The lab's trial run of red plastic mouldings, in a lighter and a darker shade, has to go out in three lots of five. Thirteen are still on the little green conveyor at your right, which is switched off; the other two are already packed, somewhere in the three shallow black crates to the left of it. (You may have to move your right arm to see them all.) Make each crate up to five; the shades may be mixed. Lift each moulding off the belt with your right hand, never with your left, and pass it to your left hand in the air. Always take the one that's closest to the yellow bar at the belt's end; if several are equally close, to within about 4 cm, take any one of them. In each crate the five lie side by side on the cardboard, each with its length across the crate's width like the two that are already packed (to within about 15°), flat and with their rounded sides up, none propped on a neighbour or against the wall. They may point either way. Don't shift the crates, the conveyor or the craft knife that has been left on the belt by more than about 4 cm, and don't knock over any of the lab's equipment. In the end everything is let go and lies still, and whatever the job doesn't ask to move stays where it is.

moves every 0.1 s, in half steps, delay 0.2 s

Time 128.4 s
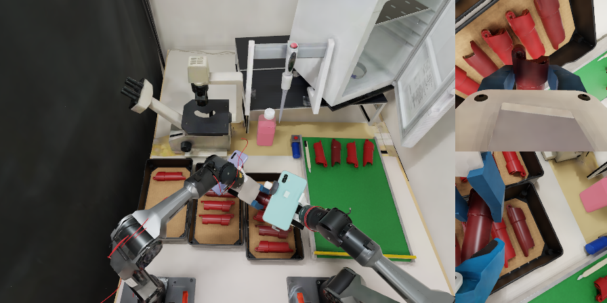C556 R538720341465576555545462581045 L528725348543589515545464582036

R512492492
R523484481
R539474478500504500500 L489498494497498500500
R546468479499508501500 L475498488496494501500
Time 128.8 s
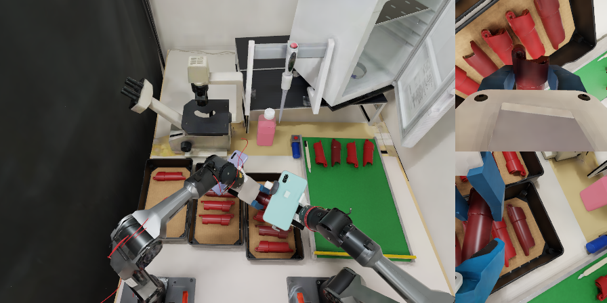C556 R539720340465576555546463581045 L528725348543589515545464582036

R550476498498518504500 L450498475493490504500
R548486513497524506500 L431494466490484504500
R536492518497522506500 L438494471490486504500
R534496525498524507500 L431498469488484505500
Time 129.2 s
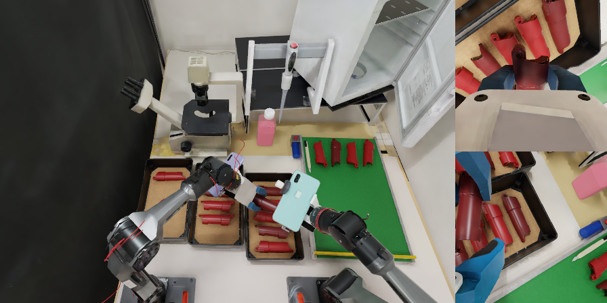C556 R546716339469576557551463577045 L524725346542590514542467584036

R537500534497528508500 L425504466488484508500
R534502534498528507500 L431504466490484507500
R536498545498530510500 L426508464488484508500
R542500557498536510500 L421512464488482508500
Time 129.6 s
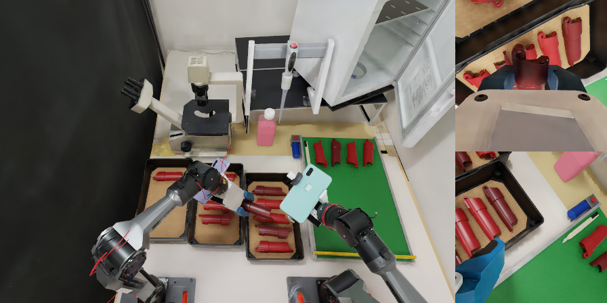C556 R553715342475576560563466569045 L513725341538592512535473590036

R535498550500530508500 L436510472490484507500
R536498551500530511500 L438512471490484507500
R546502558498534513500 L435516470488482508500
R538498550501528510500 L446512474490486507500
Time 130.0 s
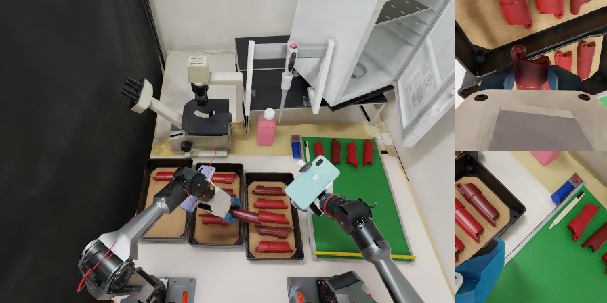C556 R560716349484577561575470558045 L503727336534593510527479594036

R537500552501528510500 L447514475490486507500
R544502560500532511500 L447514475490486507500
R542502554500530511500 L454512477493488507500
R544504557500530511500 L457512477493490507500
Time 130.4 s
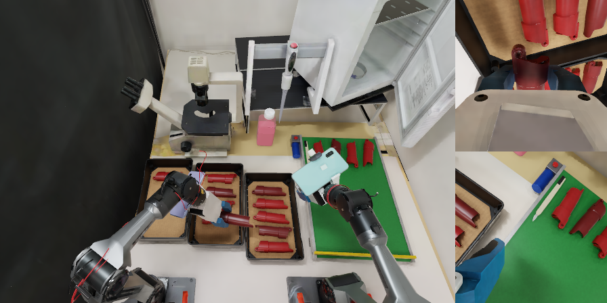C556 R567717356491578562585474546045 L495730333531595508519485597036

R548506561501532513500 L457514477491490505500
R546504558501530513500 L460514480491490505500
R548506561504530513500 L465512480491490505500
R551506564504530513500 L470510482491490505500
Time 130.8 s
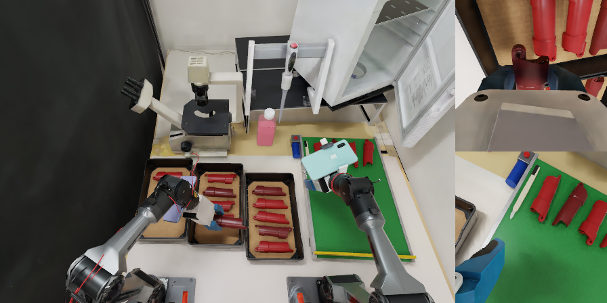C556 R575719365498579561593479531045 L489732330529596507513489599036

R554508567504530513500 L470510482494492505500
R555510569504530513500 L472508482494492505500
R557510570505530514500 L474508483494494505500
R558510569505530514500 L475508485494494505500
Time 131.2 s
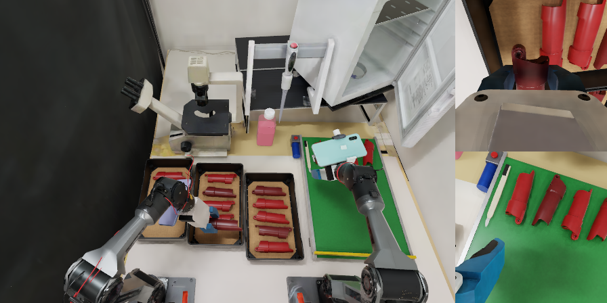C556 R584722374503579561597484516045 L485734328527596505508493599036

R559512570507528513500 L477506486496494504500
R559512570507528513500 L479506486496496504500
R557512567508526512500 L481504488496496504500
R542506548508520509500 L485504489
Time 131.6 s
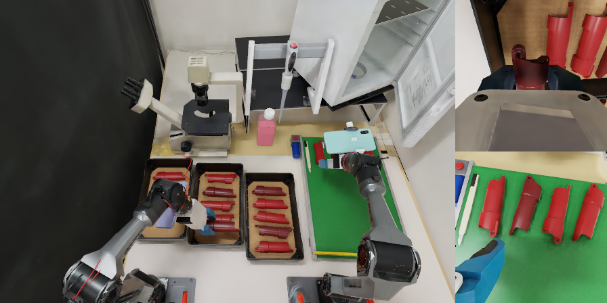C556 R593725384508580560599490501045 L483735327526597504504495600036

R535504541508516509500 L485502489
R531504537507514507500 L488502490
R531504537507514507500 L488500490
R527502532507512507500 L489500491
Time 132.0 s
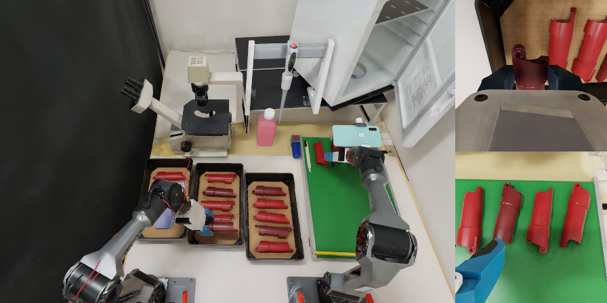C556 R600727391510579561599494491045 L482735327525597503503496600036

R523500528505512506500 L489500491
R520498525507510505500 L489502491
R517498522507508505500 L489502491
R518498519506508503500 L492500491
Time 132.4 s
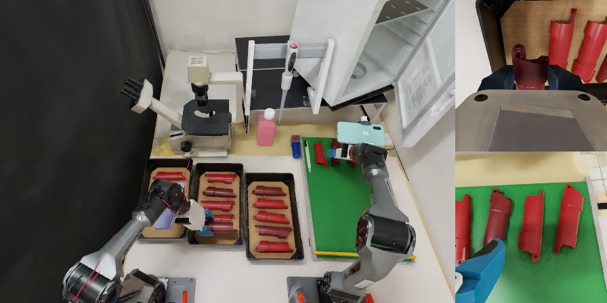C556 R603729395511579561599497485045 L481735327525597503503496600036

R516498520506508503500 L495500494
R516498520506508503500 L497500497
R515496516506506503500
R511494512504504502500
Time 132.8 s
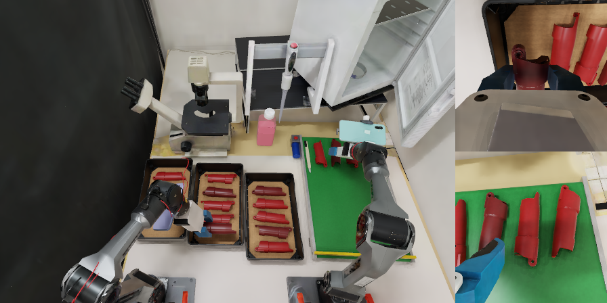C556 R605730397512578561598498482045 L480735326524597502503497600036

R508494509
R504494507
R504494507
R504494504
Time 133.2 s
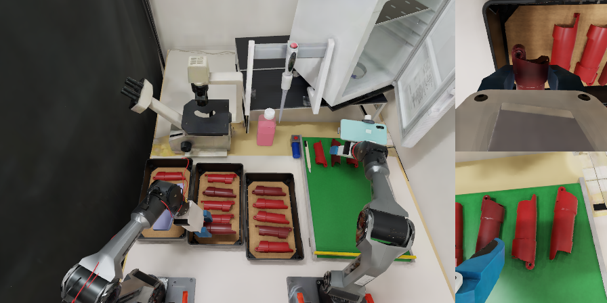C556 R606730398513578561598499481045 L480735325524597502503497600036

R504494504
R504496504
R501496504
R500498503
hold
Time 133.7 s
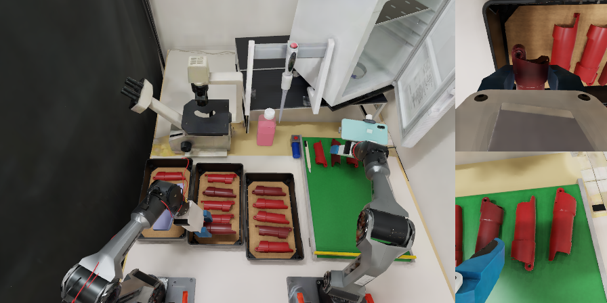C556 R607730399513577562598499480045 L480735325524597502503497600036

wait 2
R500522503 L499530501494498500500
R500544506500500503500 L500560503489498500500
R498548504 L501562504489500500500
R499552501 L509562510493500498500
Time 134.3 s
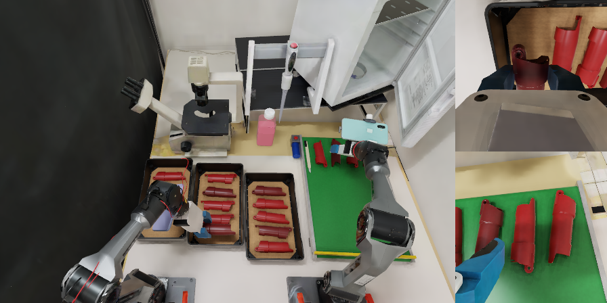C556 R607730400513577563598500480045 L479737325523597501503499600036

R499550501 L512560513
R500544503 L512554513
R500538500 L511546512
R499528499 L511530512
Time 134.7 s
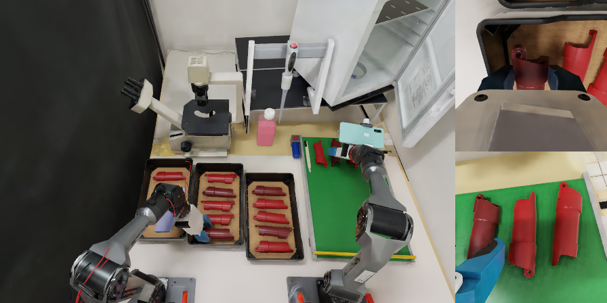C556 R607737401512577563598501479045 L478747325522598496503503600036

R499520496 L508520509
R497512494 L508512506
R497510494 L510508505
R496510493497500500494 L508506503500498497514
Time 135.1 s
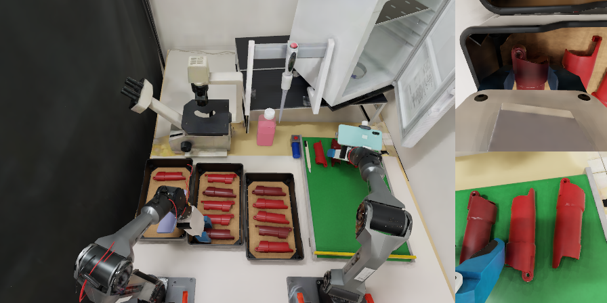C556 R607741402512577563598501479045 L479752326522597496504503600036

R496510493497500500494 L508506503500498497509
R499510493497500500488 L508506503
R497508494499498499488 L507504505
R497506494499498499488 L504504502
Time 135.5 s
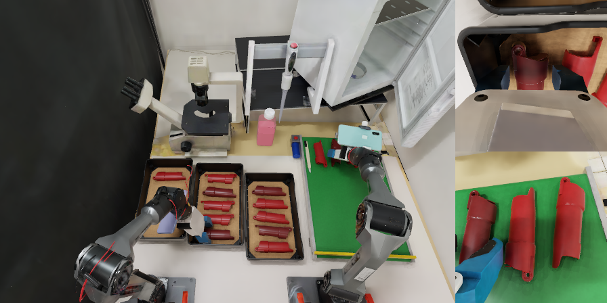C556 R607741402512577563598502479038 L479752326523597497503502600046

R499504496499500499488
R499504496499500499494
R497504497500498500494
R499486493499498501494 L500486500
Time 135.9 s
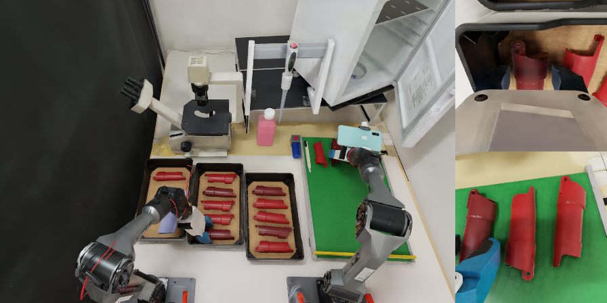C556 R607741402512577563598501479032 L480753326523597497503503600045

R498470491497498500504 L501474499
R490446480497498500500 L502448496
R484422474499496499500 L499422496503500500500
R467420465502490496500 L500414494507502499500
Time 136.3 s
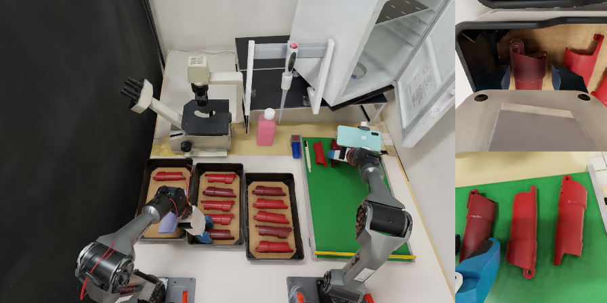C556 R606741400512578562598501480032 L480751326524597497502503600045

R454428458502484493500 L502418496511506500500
R449448460499484493500 L503434497511506500500
R443468452496480490500 L513444505511510500500
R440478447496478490500 L519450512513514499500
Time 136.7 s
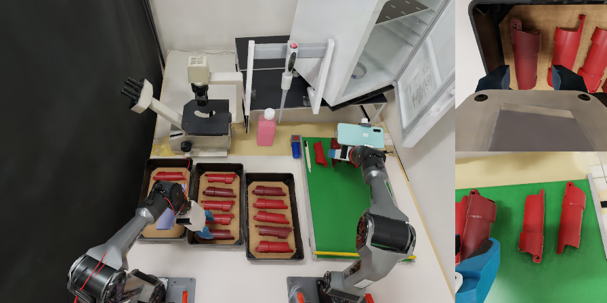C556 R602730395510577562599499485032 L482740327526597501503499600045

R433480442496474490500 L526450517514518498500
R453482461499482493500 L515466511510514499500
R453480461499480490500 L519470512510514499500
R448480455500478489500 L526472514511518500500
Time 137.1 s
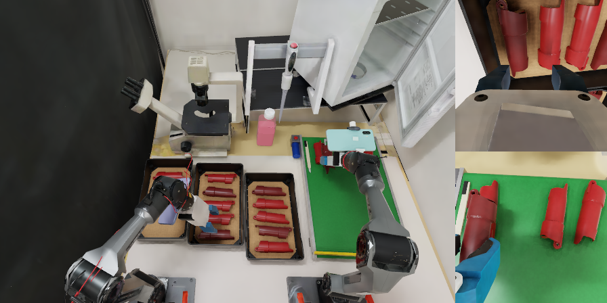C556 R592727386506579562600494497032 L486732330528596506508492599045

R440478447499474487500 L535468520513520499500
R434480444499470487500 L539468524513522499504
R436480442500468489500 L540468526513522499500
R440482447500470489500 L537472523511520498500
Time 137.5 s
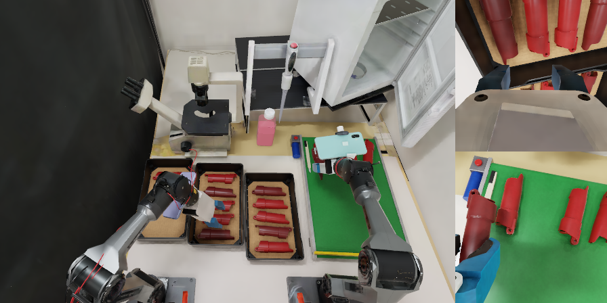C556 R583725379503579562599489510032 L491728333531595509516485598046

R440484447502468487500 L539472524511520498500
R437484444503466486500 L543472526511520498500
R447486451503470489500 L540474523511516498500
R447486451503468489500 L543476523511516498500
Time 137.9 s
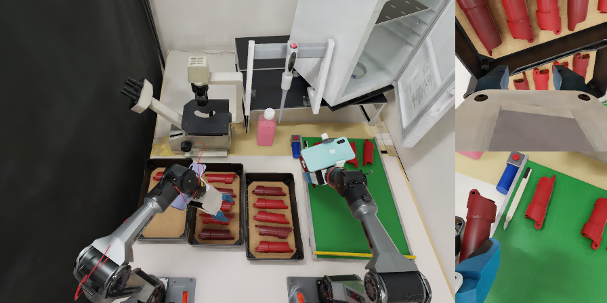C556 R573724370497578562595483527032 L497724338533594511526479594048

R443486450503466489500 L546476526511516498500
R452486457505470490500 L539478524510514496500
R450488454505468490500 L537480526510514496500
R445488450506466489500 L541480527510514496500
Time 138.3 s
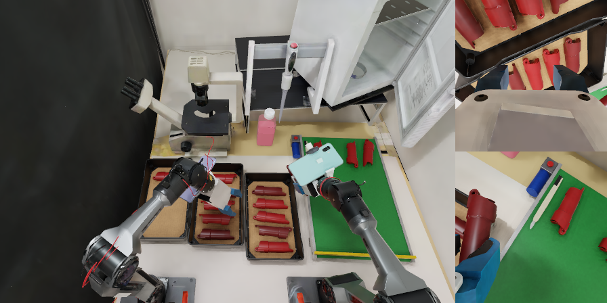C556 R563723362490578562587477543032 L504722342535593513534475591048

R458488460505472490500 L535482520509512498500
R455490457505470490500 L536482518510512496505
R450490454505466490500 L536482518510512496505
R460490463503472492500 L531484515507508496500
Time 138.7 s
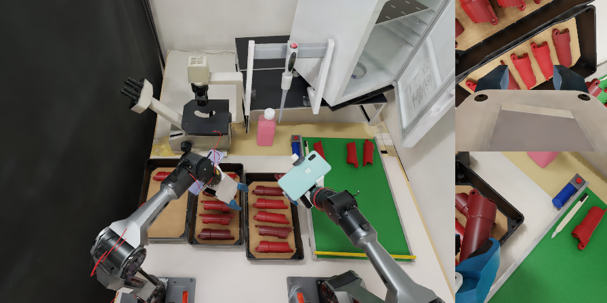C556 R554722355482577561577472557032 L509720346537592514539471587049

R465490465503472492500 L528484512506508497500
R466490466505474493500 L524486511506506497500
R463492466505472493500 L522486509506506497500
R475492476503480494500 L517488504503506497500
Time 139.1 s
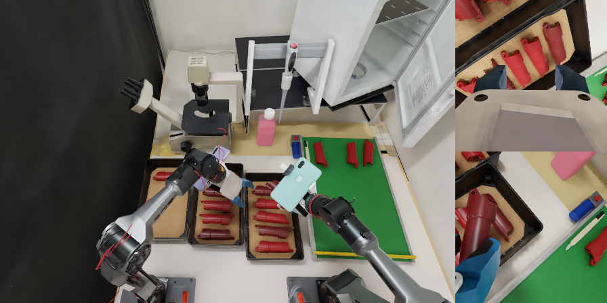C556 R547721349476577559566469568032 L513720349539591515543468584053

R481492479503484494500 L514488503
R484492482503484494500 L513488502
R484492482503486494500 L510488502
R488492484504488496500 L508488500
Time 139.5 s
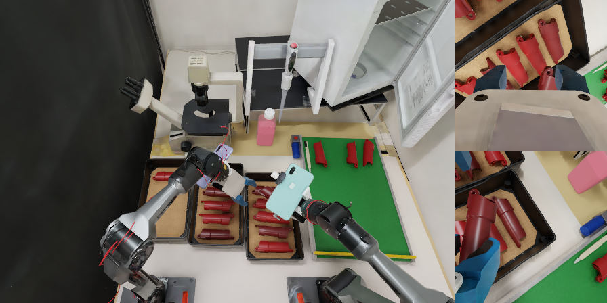C556 R542721345471577557556466575032 L515720350539591515545467583053

R489492485503488497500 L507488499504502499500
R491492487503490497500 L507488499
R488492487503490497500 L507490499
R486494485501490499500 L507488502
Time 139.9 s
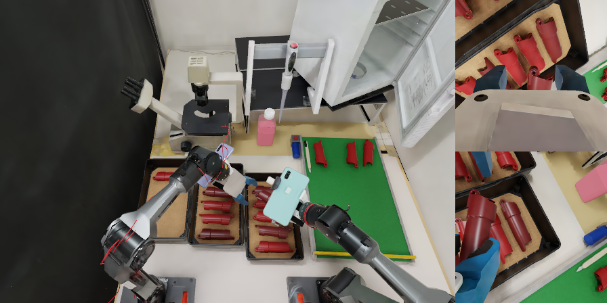C556 R540721343468577556550464579032 L516719351540591515545466583053

R495494491501494499500 L506490500
R499492496 L504490502
R500492497 L504490502
R501492499 L504490502
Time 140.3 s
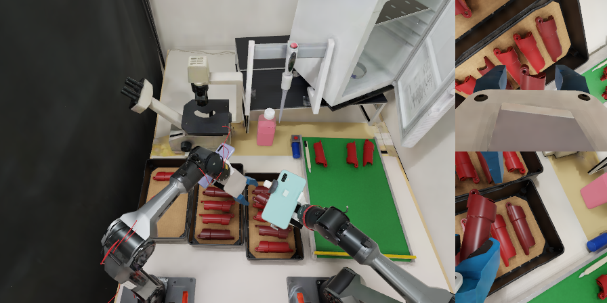C556 R538721341467577554547463581032 L516719351540590515545466583053

R501492499 L504490502
R501492499 L501494501
R500492500 L499496501
R500492503
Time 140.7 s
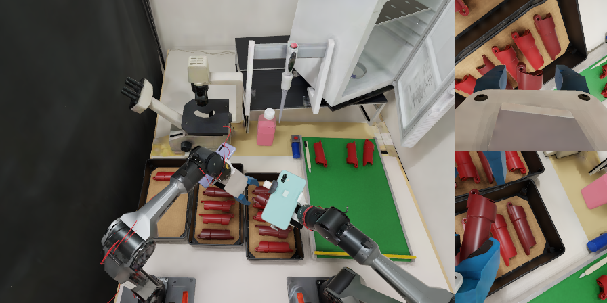C556 R538721341467577554546463581032 L517718351541590516545465582053

R500492503
R498492504
R500496503
hold
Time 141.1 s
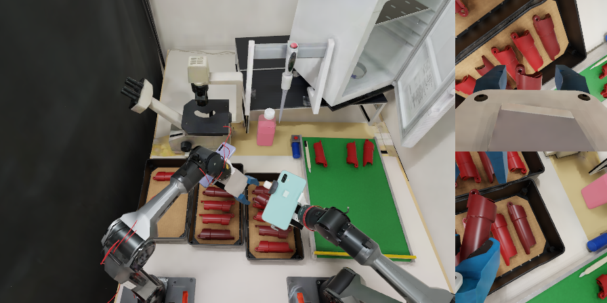C556 R538721340467577554546463581032 L517718351540590516546465582053

hold
hold
L520514495499500499500
L543530490497500497500
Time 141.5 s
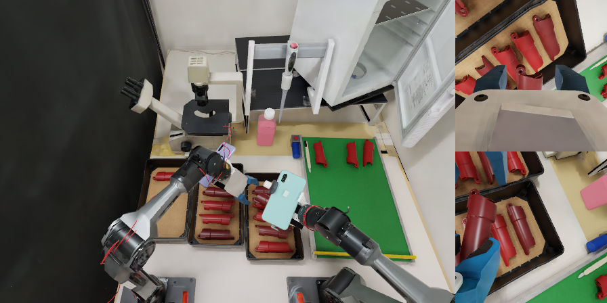C556 R538720341466577554546463581032 L517718351540590516545465582053

L553536489
L551542488
L539538489
L529530493
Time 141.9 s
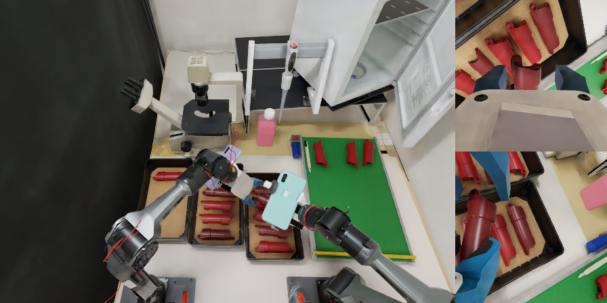C556 R538720341466577554546463581032 L523720349542589516545464582053

L516524496
L509520498
L503516500
L501516501
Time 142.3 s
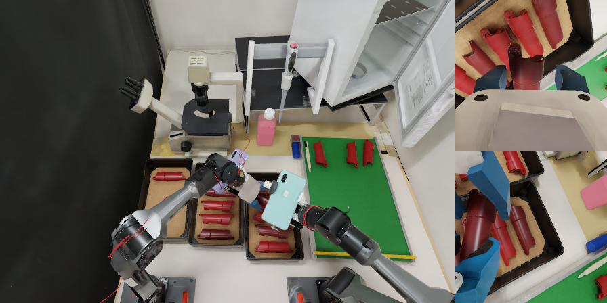C556 R538720341466577554546463581032 L528723348542589516545464582053

L501516501499498501494
L500516500499498501494
L499516501499500501488
L497514500499500501488
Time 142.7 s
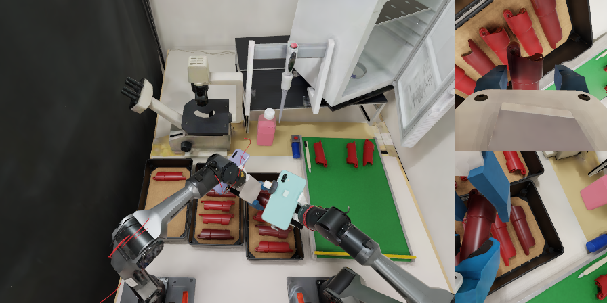C556 R538720341466577554546463581032 L529723348542589516545464582049

L499508501499500501488
L500502503500500500488
L501500504500500500488
L501500504500500500494
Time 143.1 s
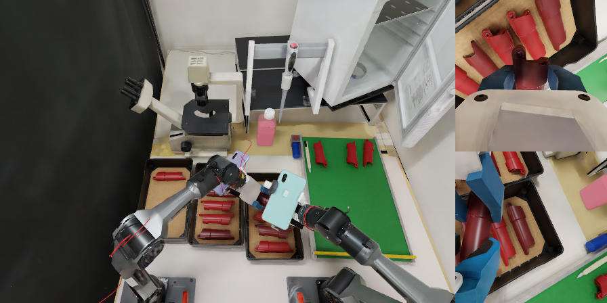C556 R538720341467577555546463581032 L528725347541590515545465583036

L501500504500500500494
R499500499500500500514 L501500501500500500494
R499500499500500500514 L501500501500500500504
R497500500500500500509
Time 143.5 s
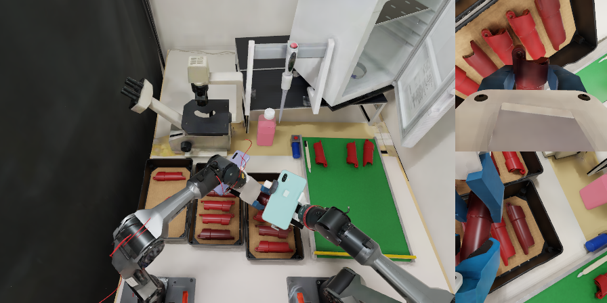C556 R538720341467577555546462581034 L528725348541590515545465582036

L500494500
L500492500
L500492500
R512492492 L500492500
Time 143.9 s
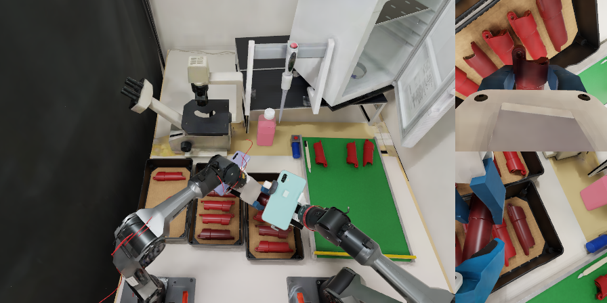C556 R538720341466577554545463581045 L528726348541590515545466583036

R522482483 L500494500
R538474479499504499500 L484494504
R546472476497508500500 L471494507500498500500
R547482495494516503500 L444496513500494503500
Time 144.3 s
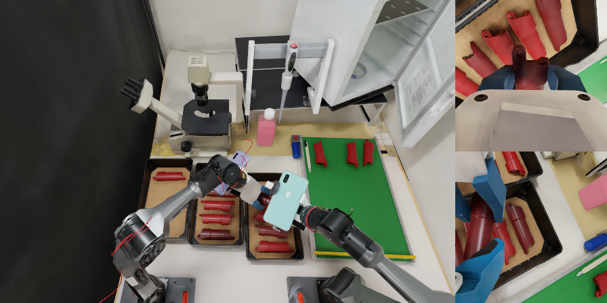C556 R539718340466576555546462580045 L528726348541590515545466583036

R543492512494522505500 L424498512498492504500
R533498518494522505500 L426502508498492504500
R532502525494524505500 L421504505497492506500
R530506532493526507500 L416506504497492506500
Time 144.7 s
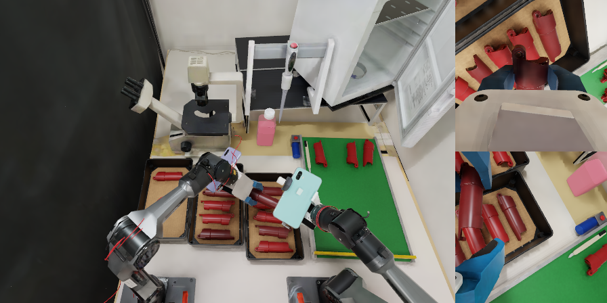C556 R547714340471576558554463576045 L520724352540590518542464583036

R531506539493528510500 L411506506495492507500
R529508546493530510500 L411506506495490507500
R529506549494530511500 L409508505494490505500
R529504552495528510500 L411510503494488505500
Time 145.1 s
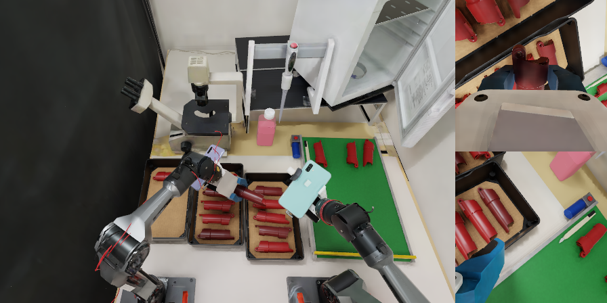C556 R553714345477576560565466568045 L507724355537591521538464585036

R533508554495530513500 L411512503494488505500
R535506555495530513500 L412512502493488504500
R534506558497530514500 L414512504493488504500
R536508560497530514500 L415512502493486504500
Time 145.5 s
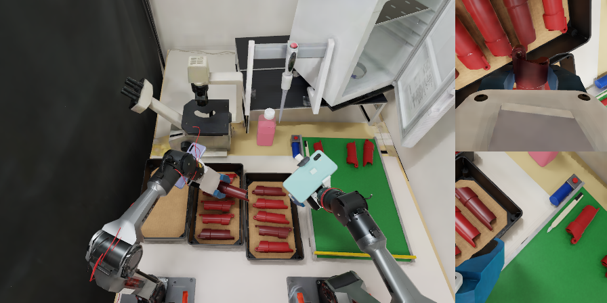C556 R559716353484578560577471557045 L492724359532592524533466588036

R537510561497530514500 L416514501493486504500
R538512562497530514500 L418514499491486502500
R541512565498530515500 L416516501490486504500
R544514568498530515500 L416518501489486502500
